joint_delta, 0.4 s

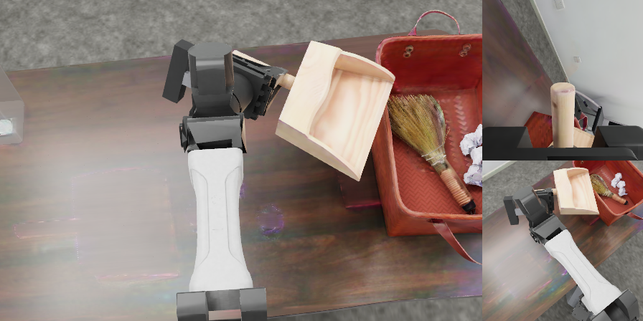R joints -21 87 74 -23 23 -70, 356 -247 256, 56 -63 -54, 30 -44 84, 19. Camera -55 8 1050, 36 -16 -92, -41 -91 0

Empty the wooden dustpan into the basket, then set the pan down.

R614502465456616590481
